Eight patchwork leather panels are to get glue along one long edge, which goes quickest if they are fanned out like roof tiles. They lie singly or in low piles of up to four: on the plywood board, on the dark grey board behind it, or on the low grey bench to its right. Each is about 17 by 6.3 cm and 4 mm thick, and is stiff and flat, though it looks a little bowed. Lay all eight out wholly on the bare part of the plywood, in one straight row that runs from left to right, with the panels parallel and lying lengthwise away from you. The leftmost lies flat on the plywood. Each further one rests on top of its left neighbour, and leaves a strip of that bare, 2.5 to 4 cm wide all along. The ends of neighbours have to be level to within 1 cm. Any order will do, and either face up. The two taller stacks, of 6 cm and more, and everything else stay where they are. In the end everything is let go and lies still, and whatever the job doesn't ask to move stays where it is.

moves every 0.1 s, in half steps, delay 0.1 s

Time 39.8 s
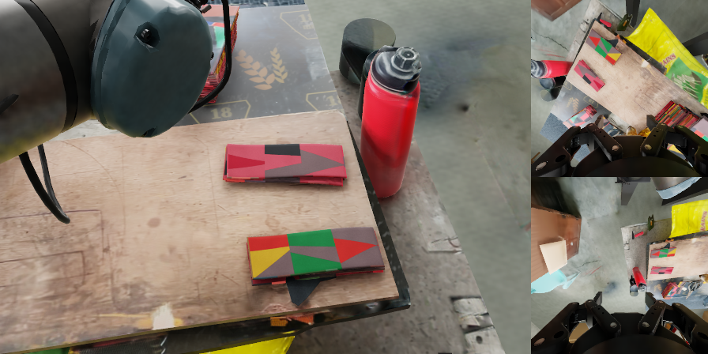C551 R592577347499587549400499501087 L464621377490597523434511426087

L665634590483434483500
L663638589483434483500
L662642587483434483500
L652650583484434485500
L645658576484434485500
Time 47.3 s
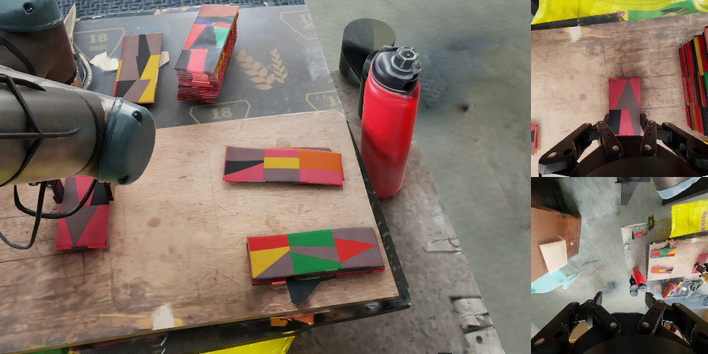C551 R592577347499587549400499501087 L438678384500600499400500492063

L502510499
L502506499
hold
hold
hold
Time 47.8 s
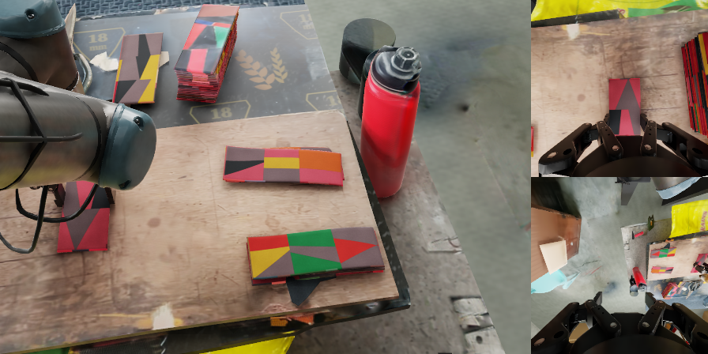C551 R592577347499587549400499501087 L438680384500600499400500492063

hold
L500500500500500500525
L500498500500500500525
L503482501500498500525
L503466501500496500525
L533448509500474500519
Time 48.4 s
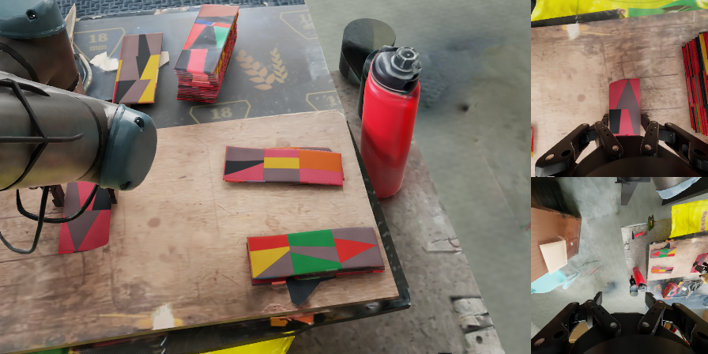C551 R592577347499587549400499501087 L438679384500600499400500492085

L562434518502456499500
L608438526502428499500
L647446533502410499500
L675460540500394500500
L692472542500386500500
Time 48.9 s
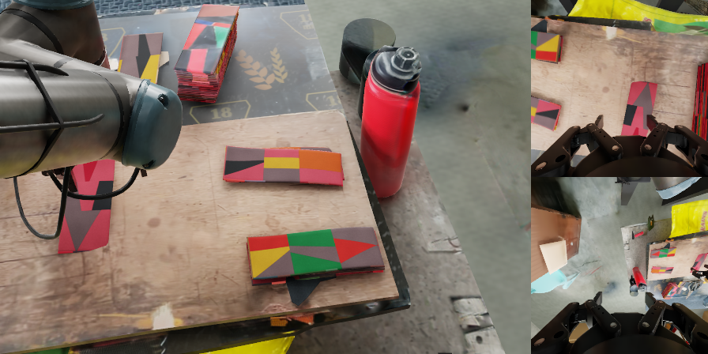C551 R592577347499587549400499501087 L450672386500600500406500466088

L704484544500380500500
L708492545500378500500
L708498545500380500500
L706502544500380500500
L687506540500392500500
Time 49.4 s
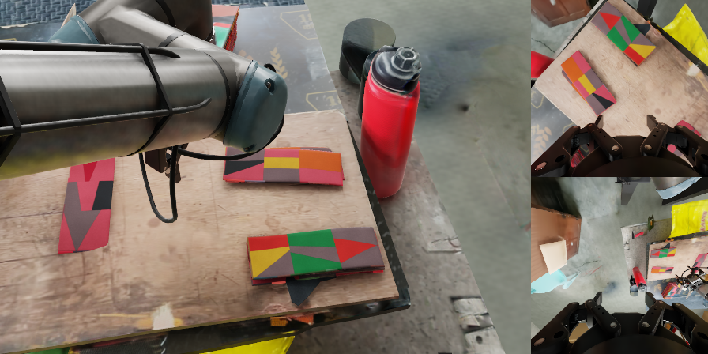C551 R592577347499587549400499501087 L479669393500600500443500418088

L669508536500402500500
L632512528500422500500
L601516520500438500500
L565514514500460500500
L539510507500476500500
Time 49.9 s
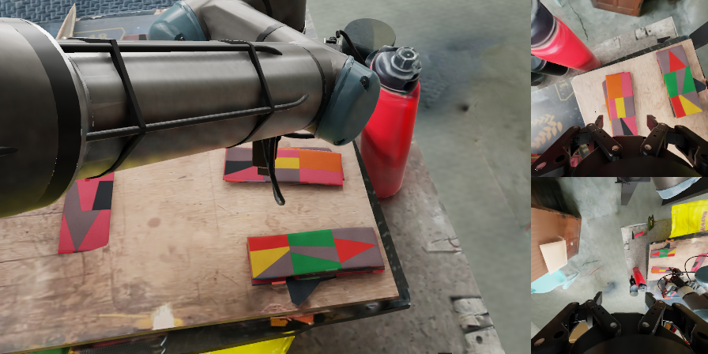C551 R592577347499587549400499501087 L504671398500600500489500401088

L521506505500488500500
L510502503500494500500
L505500502
hold
hold
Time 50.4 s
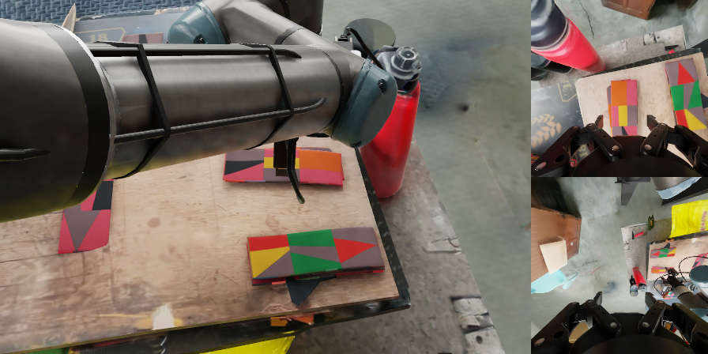C551 R592577347499587549400499501087 L507672399500600500495500400088

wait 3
L497514499
L497530499
L497540499
L496546500
L496542500
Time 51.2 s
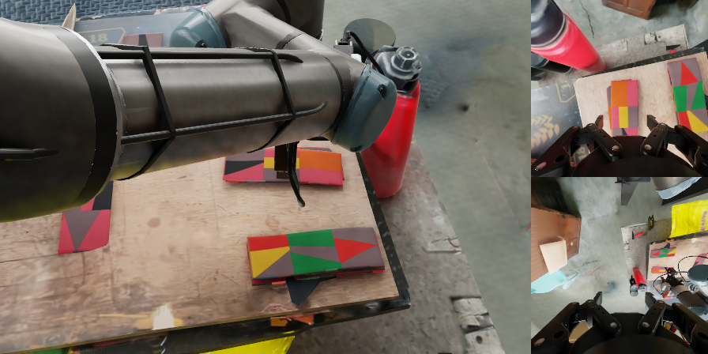C551 R592577347499587549400499501087 L507674399500600500495500400088

L496534500
L496524500
L496516500
L497508499
L497506499
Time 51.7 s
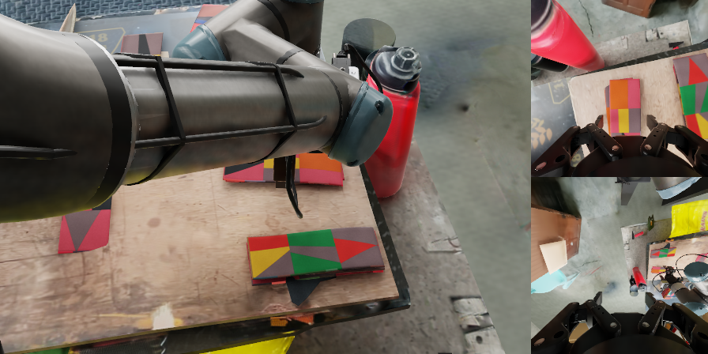C551 R592577347499587549400499501087 L506679399500600500495500400088

hold
hold
hold
hold
hold
L501498502500500500465
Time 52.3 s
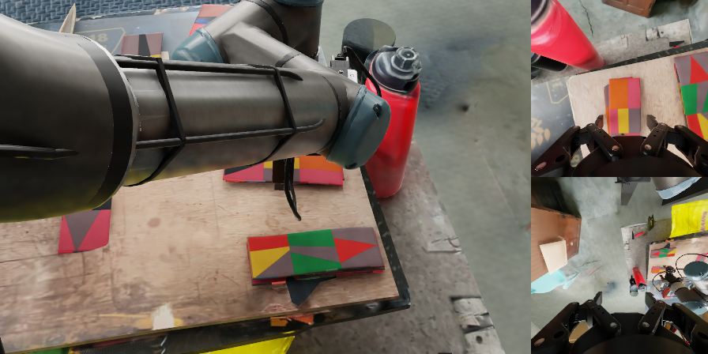C551 R592577347499587549400499501087 L506679399500600500495500400088

L501498502500500500465
L501498502500500500465
hold
L500498500500500500477
L500498500500500500490
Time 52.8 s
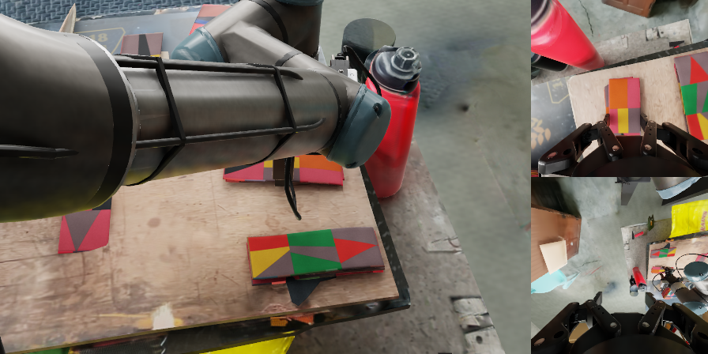C551 R592577347499587549400499501087 L506679399500600500495500400063

L497482499498504501490
L493464498498508501490
L458448490497534503490
L425434483497558503490
L378442470495588504490
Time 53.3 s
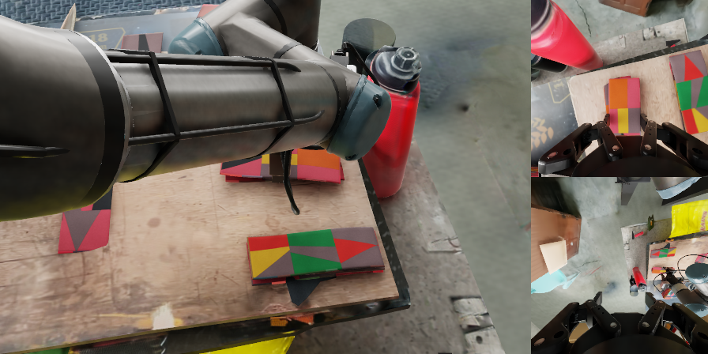C551 R592577347499587549400499501087 L504676399499600499490499401063

L338452460492610507490
L312468452492626507490
L296480449490634508490
L289490448490638508490
L286498447491640510490
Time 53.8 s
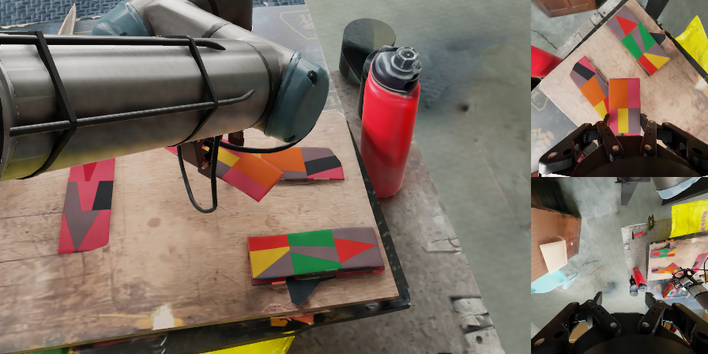C551 R592577347499587549400499501087 L481670393495600497438494421063

L302508449490630508490
L319516454492620507490
L359524465494596507490
L396530472495576504490
L434526482497550503490
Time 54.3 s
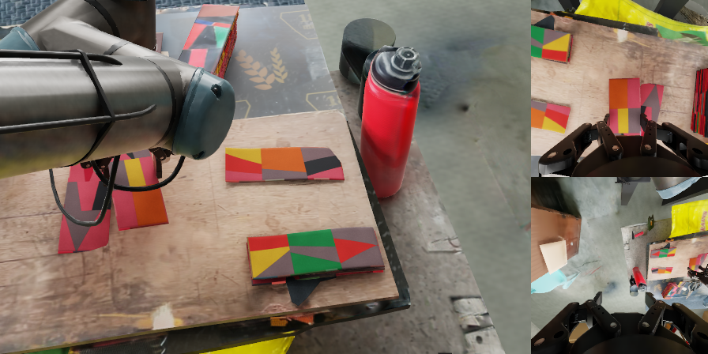C551 R592577347499587549400499501087 L453671386489599498404489475063

L462518489499530503490
L481510494500516500490
L490504497500508500490
L495502498
hold
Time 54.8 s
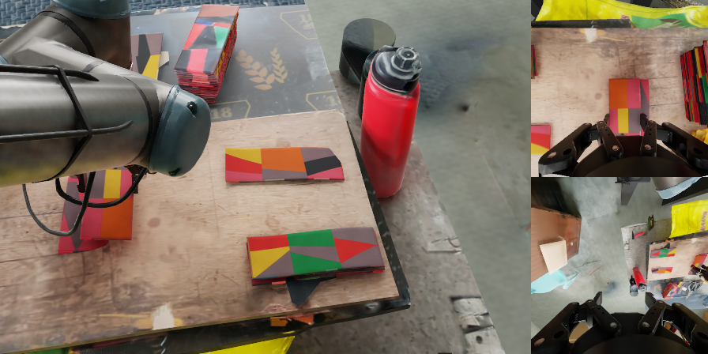C551 R592577347499587549400499501087 L447674385488599499401487492063

hold
hold
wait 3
L503510501
L503520501
L503526501
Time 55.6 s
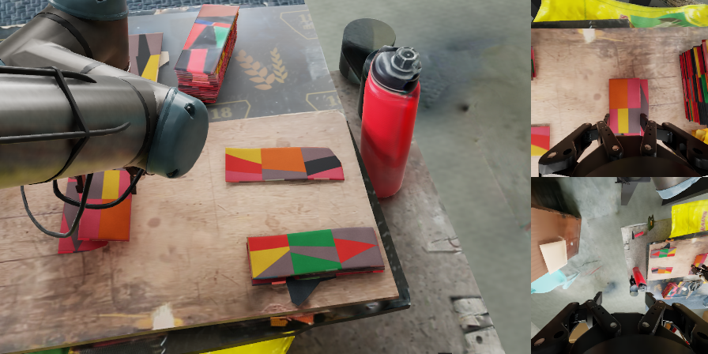C551 R592577347499587549400499501087 L446674385488599499401488492063

L502532499
L500528500
L500524500
L500518500
L499512498
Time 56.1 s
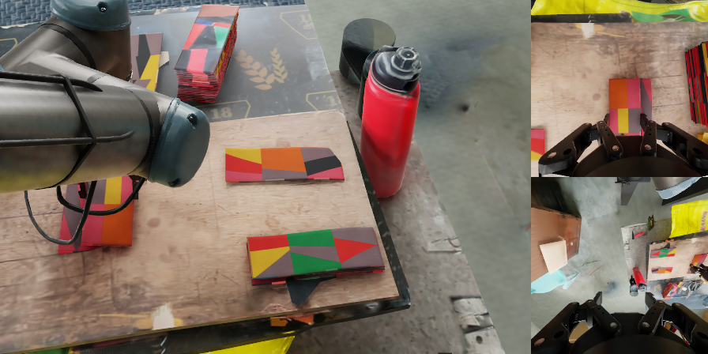C551 R592577347499587549400499501087 L446677385488599499401488492063

L501508497
L501506497
L502504499
hold
hold
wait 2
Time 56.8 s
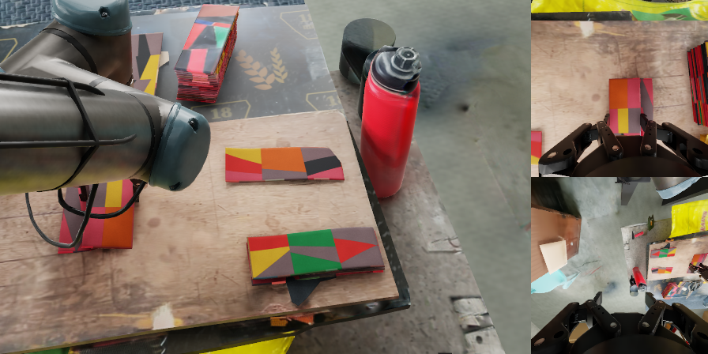C551 R592577347499587549400499501087 L446679385488599499401488492063

hold
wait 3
L497500499500500500525
L497498499500500500525
L503480501500494500525
L507462502500490500525
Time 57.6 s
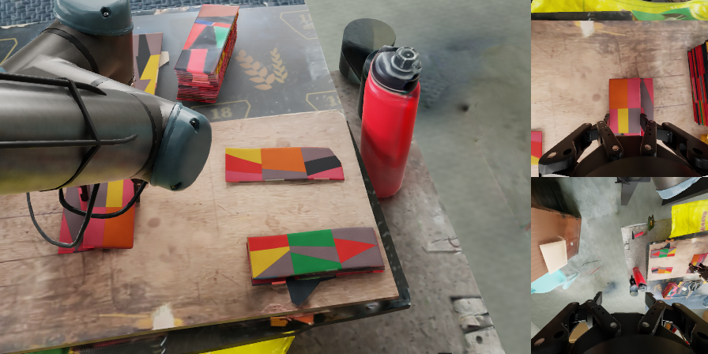C551 R592577347499587549400499501087 L447679385488599499401488492066

L545448513504462499519
L583438523505434496500
L628446534507404495500
L663456542508382493500
L684472547510368492500
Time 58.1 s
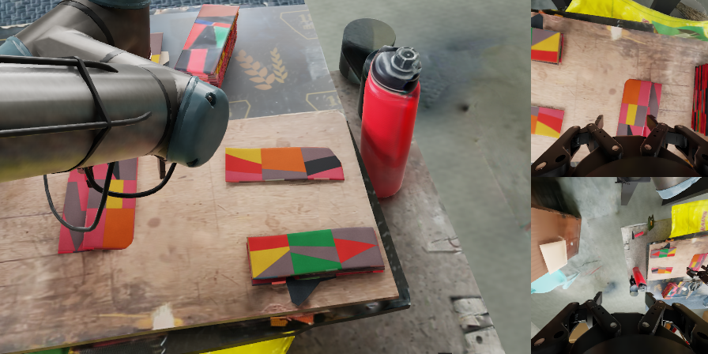C551 R592577347499587549400499501087 L457671388490599497408490463088

L697484549510362492500
L704494551510358492500
L709500551510356492500
L697506549508364493500
L683512545508372493500
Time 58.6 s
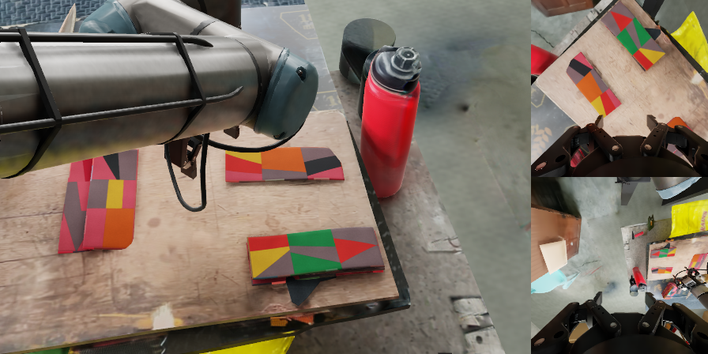C551 R592577347499587549400499501087 L484669395495600497449495414088

L647520535506396493500
L613526529504418494500
L575522517503446497500
L545516511503468497500
L524510506502482499500
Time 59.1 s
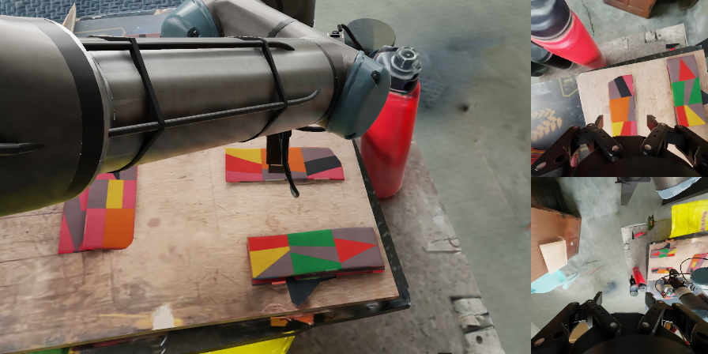C551 R592577347499587549400499501087 L505672400499600499500499400088

L512506504502492499500
L507504502
L503502501
hold
hold
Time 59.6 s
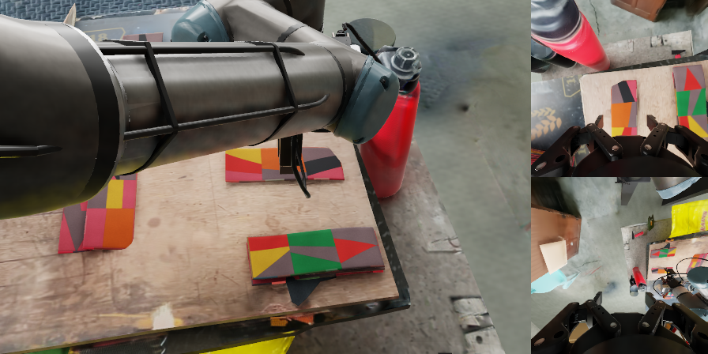C551 R592577347499587549400499501087 L507672401500600500504500400088

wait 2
L498516501
L498530501
L498540501
L498546501
L498540501
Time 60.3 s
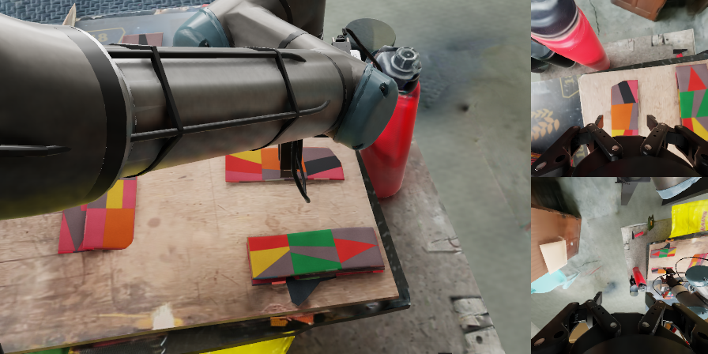C551 R592577347499587549400499501087 L507675401500600500504500400088

L498534501
L498522501
L498514501
L498508501
L498504501
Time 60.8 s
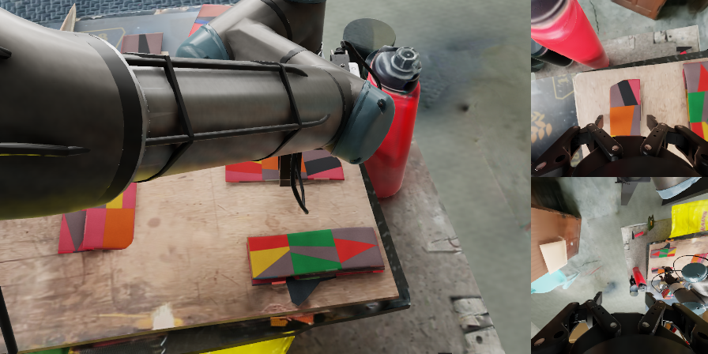C551 R592577347499587549400499501087 L507680401500600500504500400088

hold
hold
hold
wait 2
L500498500500500500465
L500498500500500500465
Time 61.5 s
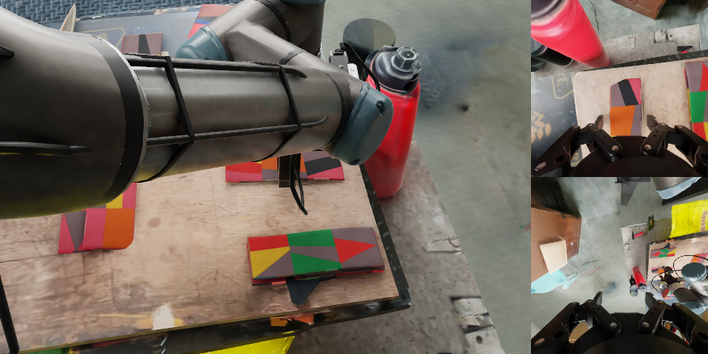C551 R592577347499587549400499501087 L507680401500600500504500400088

L500498500500500500465
hold
L500498500500500500477
L500500500500500500490
L497480499498504501490
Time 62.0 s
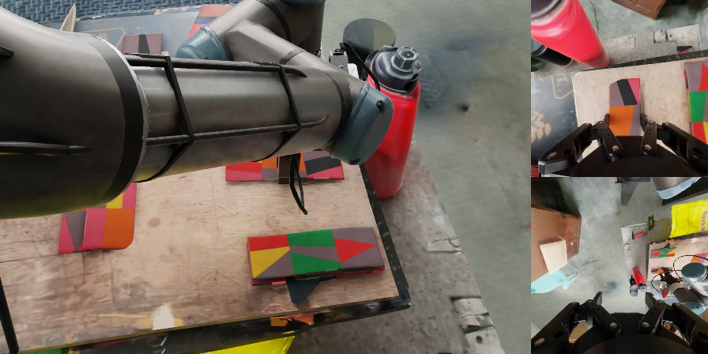C551 R592577347499587549400499501087 L506680401500600500504500400063

L496462500498510501490
L464442490496538501490
L435428481494566502490
L395436469493596505490
L363448459491616505490
L342466452492630507490
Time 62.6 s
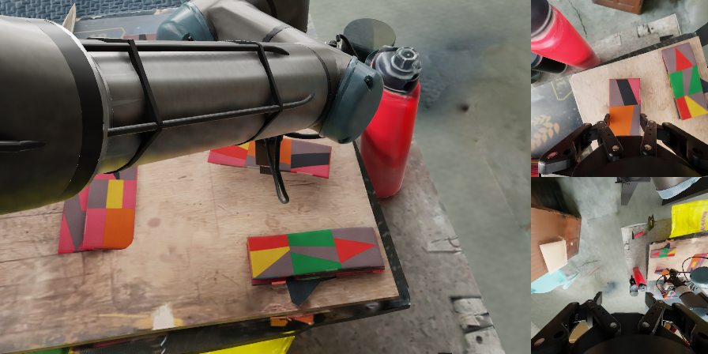C551 R592577347499587549400499501087 L500673399498600498480498402063

L329478448492636507490
L324490445492638507490
L320498445490640508490
L329508448490634508490
L337516451492628507490
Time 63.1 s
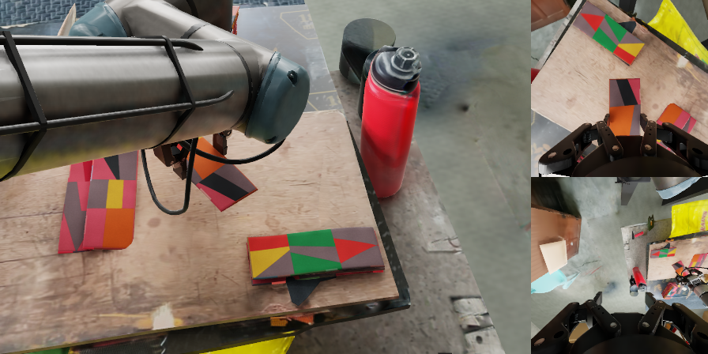C551 R592577347499587549400499501087 L475669391492600497422492438063

L371524462493606505490
L402530470493586505490
L437526480497558503490
L464518490499534503490
L481510494498518501490
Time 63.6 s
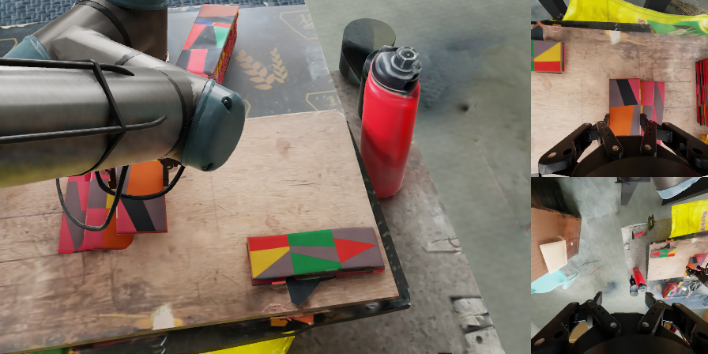C551 R592577347499587549400499501087 L456673386488599498402488486063

L491506499500508500490
L496502500
hold
hold
hold
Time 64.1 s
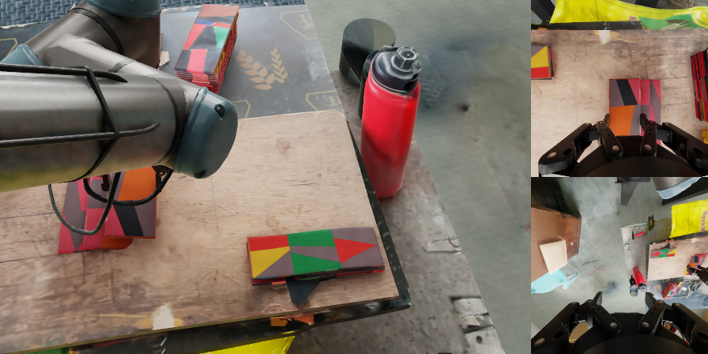C551 R592577347499587549400499501087 L454674385488599499401488492063

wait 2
L502510499
L502520499
L502528499
L500534500
L500530500
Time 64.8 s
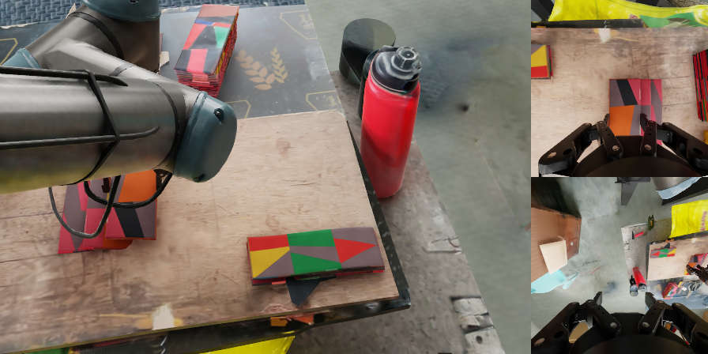C551 R592577347499587549400499501087 L455675385488599499401488492063

L500524500
L500518500
L500512500
L499508498
L499506498
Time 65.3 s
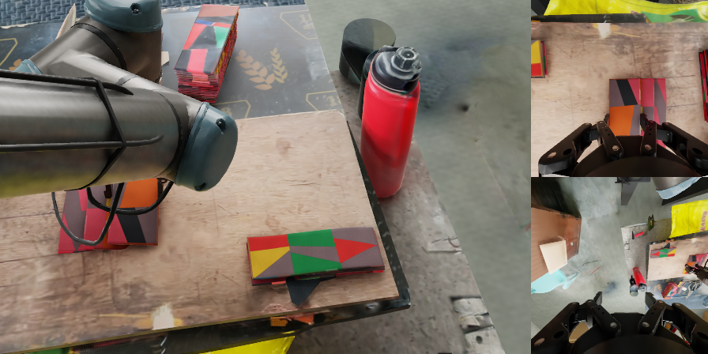C551 R592577347499587549400499501087 L455678386488599499401488492063

L499504498
hold
hold
hold
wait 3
L502500499500500500525
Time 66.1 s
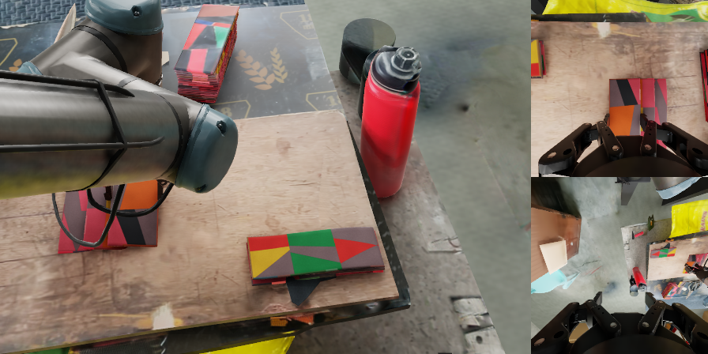C551 R592577347499587549400499501087 L454679385488599499401488492063

L502498499500500500525
L504484499500502500525
L506468498500506500525
L534452488499528498519
L561440480499548496500
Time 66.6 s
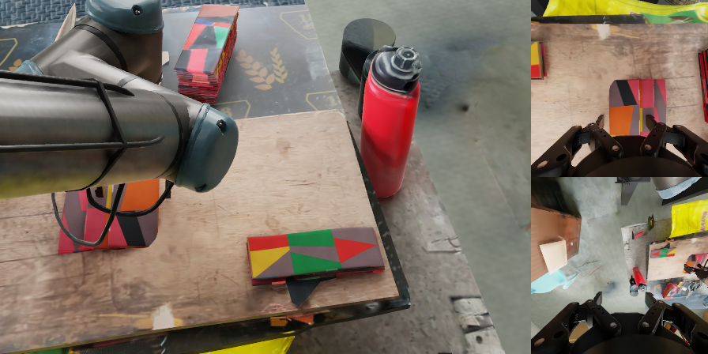C551 R592577347499587549400499501087 L455678385488599498401488493086

L602444465496576495500
L634452453495596493500
L658464442495612491500
L672476434492620490500
L679486430492626490500
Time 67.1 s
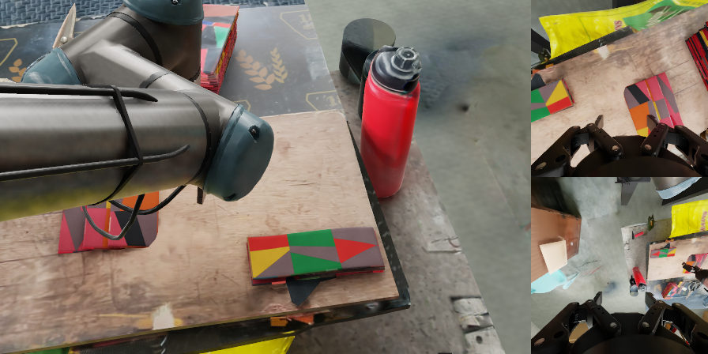C551 R592577347499587549400499501087 L470670380490600501406490531088

L684490428492628490500
L684494428494628489500
L685496430494626489500
L668500436495616491500
L653504441495604491500
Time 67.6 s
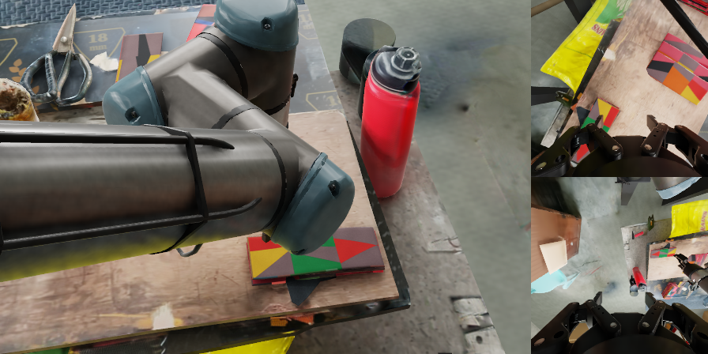C551 R592577347499587549400499501087 L499669368497600501450497587088

L621506453495584493500
L595508463496566495500
L564506476499544496500
L539504485499526498500
L523502494499514498500
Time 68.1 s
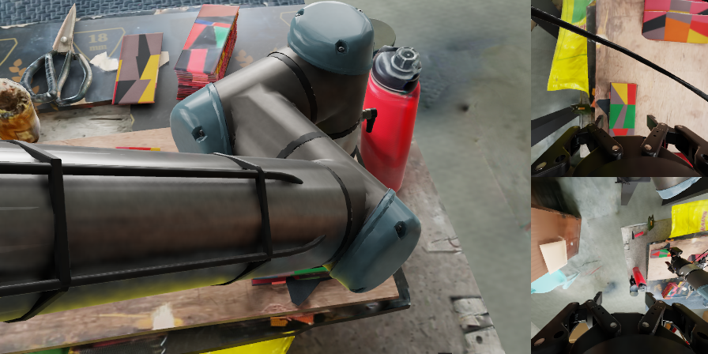C551 R592577347499587549400499501087 L514670362499600500483500599088

L512500498499506498500
L506500500
L504500500
hold
hold
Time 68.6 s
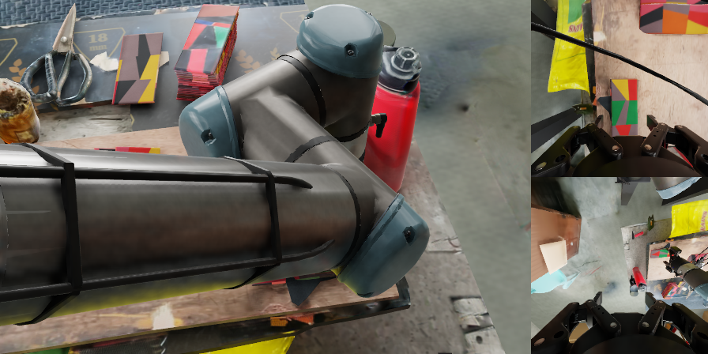C551 R592577347499587549400499501087 L516670361500600499488501599088

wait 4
L498510501
L498522501
L498532501
L497540499
L497538499
